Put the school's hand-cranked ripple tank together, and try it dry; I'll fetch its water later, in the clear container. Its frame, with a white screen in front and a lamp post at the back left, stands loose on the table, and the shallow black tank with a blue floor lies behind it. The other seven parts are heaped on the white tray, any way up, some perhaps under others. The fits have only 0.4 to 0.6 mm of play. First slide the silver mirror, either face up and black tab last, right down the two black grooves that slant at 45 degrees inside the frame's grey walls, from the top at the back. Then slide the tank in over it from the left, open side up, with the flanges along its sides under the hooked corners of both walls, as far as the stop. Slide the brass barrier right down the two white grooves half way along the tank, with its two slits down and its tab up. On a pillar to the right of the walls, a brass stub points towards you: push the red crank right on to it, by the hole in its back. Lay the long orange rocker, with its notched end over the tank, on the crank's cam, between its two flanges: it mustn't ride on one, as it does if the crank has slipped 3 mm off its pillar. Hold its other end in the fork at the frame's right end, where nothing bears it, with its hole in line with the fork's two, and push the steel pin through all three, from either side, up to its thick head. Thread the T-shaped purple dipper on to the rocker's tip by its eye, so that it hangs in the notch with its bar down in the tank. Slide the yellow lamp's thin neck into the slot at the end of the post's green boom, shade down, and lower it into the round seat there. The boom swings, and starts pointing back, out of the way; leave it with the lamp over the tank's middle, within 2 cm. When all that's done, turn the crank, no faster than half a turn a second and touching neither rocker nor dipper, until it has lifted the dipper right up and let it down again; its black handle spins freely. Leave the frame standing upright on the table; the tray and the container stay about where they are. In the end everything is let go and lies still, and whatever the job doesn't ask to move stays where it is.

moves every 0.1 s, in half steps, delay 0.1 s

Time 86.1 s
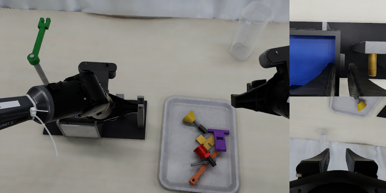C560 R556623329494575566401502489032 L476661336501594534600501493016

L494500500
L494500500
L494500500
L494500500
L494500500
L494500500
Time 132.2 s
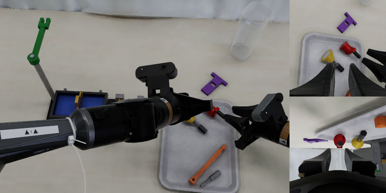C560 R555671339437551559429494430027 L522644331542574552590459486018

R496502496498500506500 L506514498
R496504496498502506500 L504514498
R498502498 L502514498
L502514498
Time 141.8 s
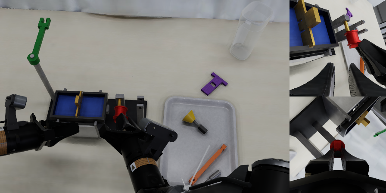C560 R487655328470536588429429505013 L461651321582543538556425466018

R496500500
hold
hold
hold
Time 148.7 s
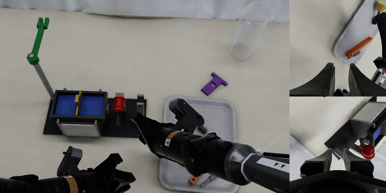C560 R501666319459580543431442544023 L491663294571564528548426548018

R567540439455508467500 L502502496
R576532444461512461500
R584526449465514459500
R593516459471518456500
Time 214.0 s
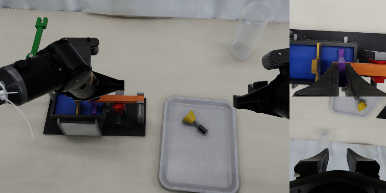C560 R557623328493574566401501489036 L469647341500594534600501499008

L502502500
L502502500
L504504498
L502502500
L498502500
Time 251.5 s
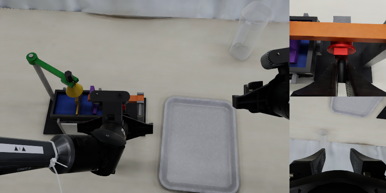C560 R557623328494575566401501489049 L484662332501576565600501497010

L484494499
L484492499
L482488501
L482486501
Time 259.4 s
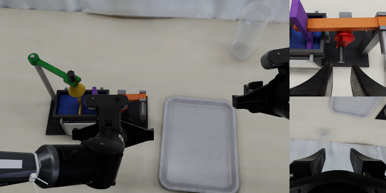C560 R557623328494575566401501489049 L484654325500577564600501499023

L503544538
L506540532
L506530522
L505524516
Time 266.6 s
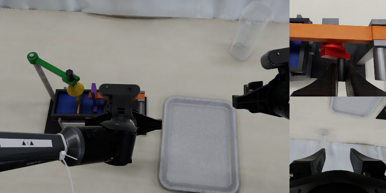C560 R557623328494575566401501489049 L488659332499580561600503498010

L482456505510494495491
L482460505508494497491
L480464506508494499491
L480466506508494499491
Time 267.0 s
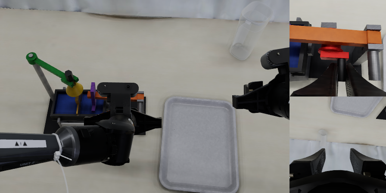C560 R557623328494575566401501489049 L489657332501579561600501498010

L482472505506494502491
L482476503506494502491
L482478503506496502491
L484482503506496502491
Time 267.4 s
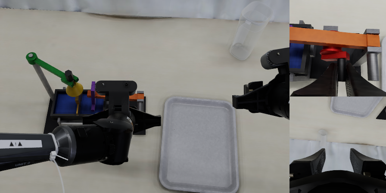C560 R557623328494575566401501489049 L488655332501578562600500499010

L490490503
L496496502
hold
hold
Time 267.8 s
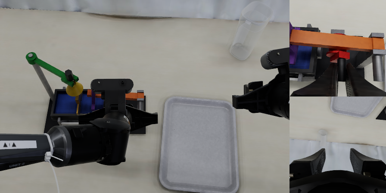C560 R557623328494575566401501489049 L486653333499577564600501501010

hold
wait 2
L504502498
L504504496
L500502496
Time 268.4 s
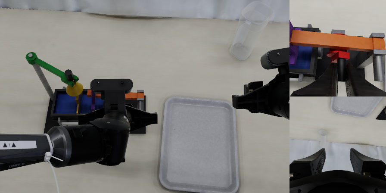C560 R557623328494575566401501489049 L486653333499577564600501501010

L496500498
L492500499
L492500499
L490502499
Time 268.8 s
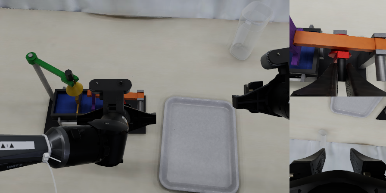C560 R557623328494575566401501489049 L485653333499576565600501501010

L492504499
L492504499
L494506498
L494506498
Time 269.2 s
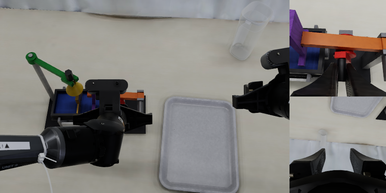C560 R557623328494575566401501489049 L483653333498576565600502501010

L494508498
L494510498
L494510498
L494514498
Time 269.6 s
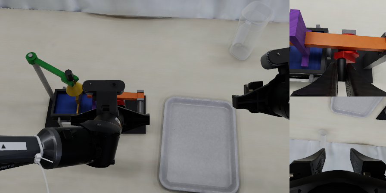C560 R557623328494575566401501489049 L482654333499576565600501500010

L492518499
L490520499
L488524499
L488526499494498504491
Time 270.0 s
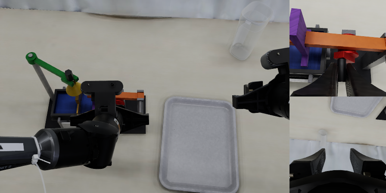C560 R557623328494575566401501489049 L482654333501576566600499500010

L488530499494498504491
L488534499494500506491
L488536499494500506491
L492538497494500506491
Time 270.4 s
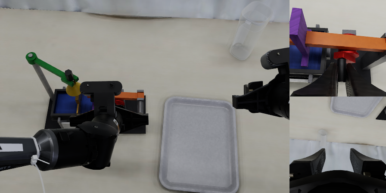C560 R557623328494575566401501489049 L482654333501575566600498500010

L494542496494500506491
L496544496494500504491
L498546496492500507491
L500548494492502507491
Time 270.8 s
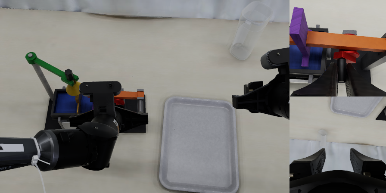C560 R557623328494575566401501489049 L482654333501574567600497501010

L501552492490502507491
L505552492490502507491
L507554489491504509491
L509556489489504509491
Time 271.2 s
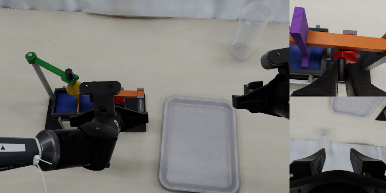C560 R557623328494575566401501489049 L482654334501573568600497502010

L511558487489504509491
L519556486488506507491
L527546486490506501491
L529528486492506497491
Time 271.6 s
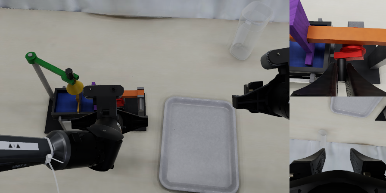C560 R557623328494575566401501489049 L480659334496574567600502503010

L529520486492506497491
L529520486492506497491
L529518484492506497491
L529516484494506496491
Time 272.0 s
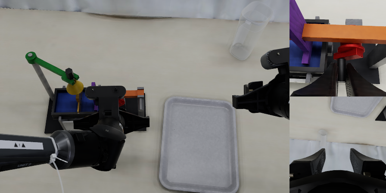C560 R557623328494575566401501489049 L481660334496575566600503503010

L527516486494506496491
L525516486494506496491
L523514486494506496491
L525514486494506496491
L521514486494504496491
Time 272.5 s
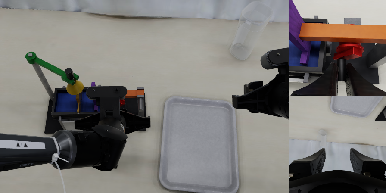C560 R557623328494575566401501489049 L482661334496575566600503503010

L517510489494504496491
L511508489
L504506494
L502506494
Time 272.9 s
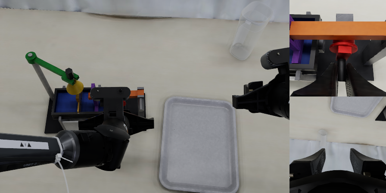C560 R557623328494575566401501489049 L484662334498576565600501502010

L502504494
L500504496
L500504496
L500504496
L500502496
L500502496
L500502496
L500502496
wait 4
L500500500
L498498504
L498498506
L499496508
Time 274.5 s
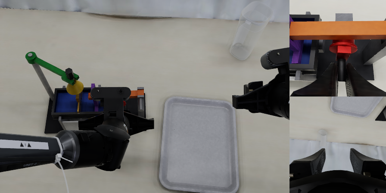C560 R557623328494575566401501489049 L484662334498576565600502501010

L497496510
L497496510
L497496510
L497496510
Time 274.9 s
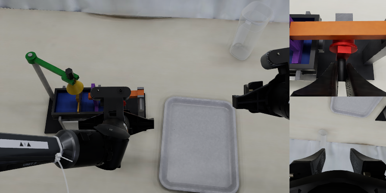C560 R557623328494575566401501489049 L484662334498577564600502501010

L497496510
L497496510
L497496510
L499496508
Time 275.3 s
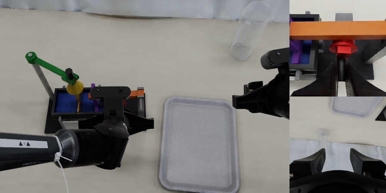C560 R557623328494575566401501489049 L484662334498577564600502501010

L498496506
L498496506
L498496506
L498498506
L498498504
L498498504
L498498504
L498498504
L498498504
hold
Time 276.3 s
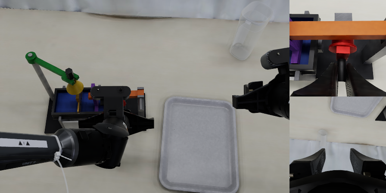C560 R557623328494575566401501489049 L484662334499577563600501500010

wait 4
L500498502502500500514
L500498502502500500508
L500498500502500500505
L504500494
L503502492
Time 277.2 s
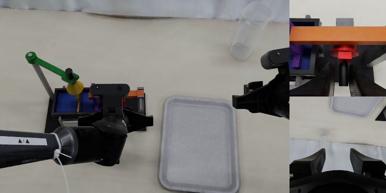C560 R557623328494575566401501489049 L484661335499577564600501501018

L502502494
L502500494
L503504492
L503508492
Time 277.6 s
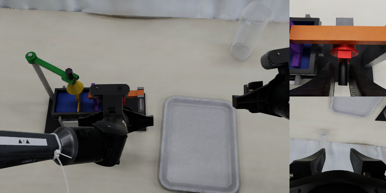C560 R557623328494575566401501489049 L484661335499577564600500501018

L502506494
L498506496
L496504498
L496504498
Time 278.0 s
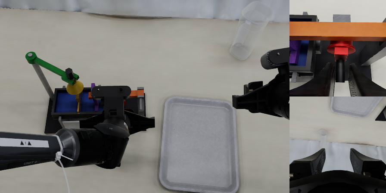C560 R557623328494575566401501489049 L485662334499577564600500501018

L496504498498500502483
L496504496498500502483
L496504498500500502491
L496504498500500502491
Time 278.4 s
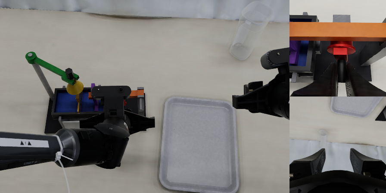C560 R557623328494575566401501489049 L485662334500577564600500501010

L496504498498500502491
L498504498
L498504498
L498502498
L498502498
L496502502
L496502506
L497500508
L499500508
L499500508
L499502508
L498502506
L498502506
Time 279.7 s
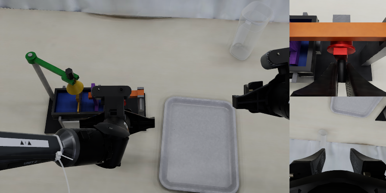C560 R557623328494575566401501489049 L485662334499577564600501500010

L498502506
L498502506
L498502506
L498502506
L498502506
L498502506
L500500504
hold
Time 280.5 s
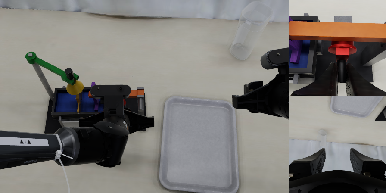C560 R557623328494575566401501489049 L485662335499577564600501501010

hold
L502500502502500500515
L502500502502500500515
L500500502500500500512
L506492500
L508490497
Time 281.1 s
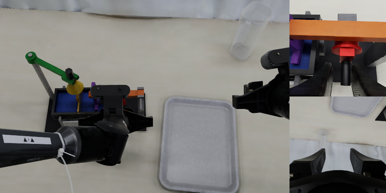C560 R557623328494575566401501489049 L483663335497577563600502501024

L508490497
L506490500
L505482492
L507474481
L506460467
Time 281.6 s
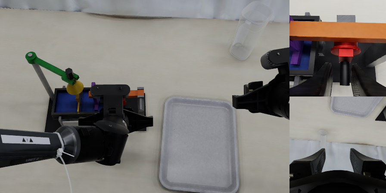C560 R557623328494575566401501489049 L484663335498577563600502501024

L501450458
L494444452
L492442450
L493460464
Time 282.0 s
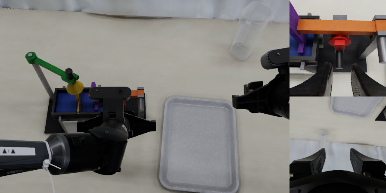C560 R557623328494575566401501489049 L485656330500577564600500500024

L494478480
L493492492
L494498496
L496498496
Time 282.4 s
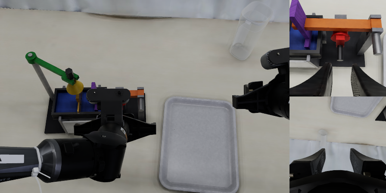C560 R557623328494575566401501489049 L485651326500577564600500500024

L496496496
L496496496
L498498498
hold
hold
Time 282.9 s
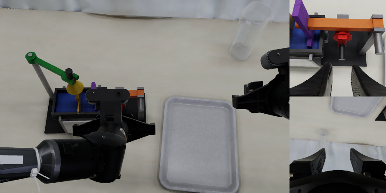C560 R557623328494575566401501489049 L484651325498577564600501501024

hold
hold
hold
hold
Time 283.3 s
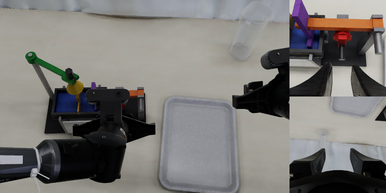C560 R557623328494575566401501489049 L484651325498577564600501501024

hold
hold
hold
hold
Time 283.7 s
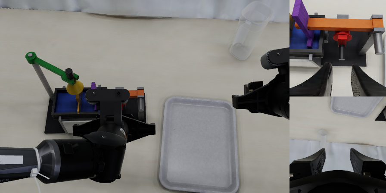C560 R557623328494575566401501489049 L484651325498577564600501501024

hold
hold
hold
